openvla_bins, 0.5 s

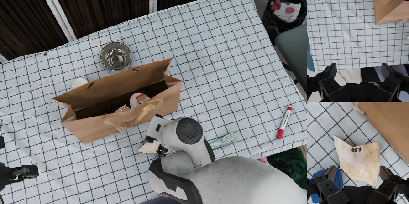R 38 140 1020, -16 20 97, 39 -89 25, 85. L -348 194 708, 1 28 96, 97 -24 6, 85. Camera 1096, 0 -28 -96

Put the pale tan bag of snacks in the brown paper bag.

128 128 128 128 128 128 255 128 128 128 128 128 128 254
